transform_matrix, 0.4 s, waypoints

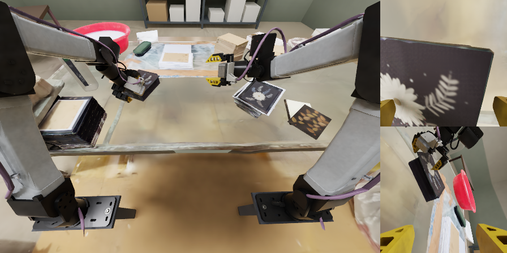R 442 -90 189, 24 95 -18, 40 7 91, 56. L 497 257 54, 39 -17 -90, -83 36 -43, 90. Camera -18 -3 461, 58 -2 -81, -2 -100 1
right matrix: -0.884 0.401 0.242 0.442 0.293 0.070 0.954 -0.090 0.365 0.914 -0.179 0.189; gripper: 0.056
left matrix: -0.403 -0.827 0.391 0.497 -0.915 0.363 -0.175 0.257 0.003 -0.428 -0.904 0.054; gripper: 0.090

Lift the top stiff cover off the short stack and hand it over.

right matrix: -0.884 0.401 0.243 0.442 0.293 0.070 0.953 -0.090 0.365 0.914 -0.179 0.190
left matrix: -0.413 -0.824 0.388 0.458 -0.911 0.371 -0.180 0.272 0.004 -0.428 -0.904 0.051
